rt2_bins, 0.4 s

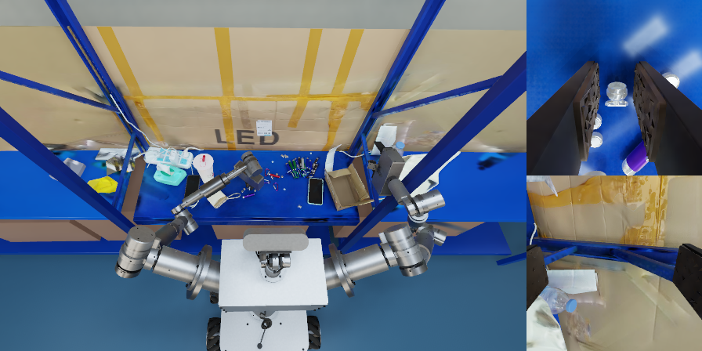R 397 -413 416, 92 2 -38, 38 -2 92, 78. L 463 75 14, 4 -2 -100, -64 -77 0, 20. Camera -196 48 1307, 49 -3 -87, -2 -100 2

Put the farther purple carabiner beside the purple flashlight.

0 128 128 128 128 128 128 0 128 128 134 128 128 128 168
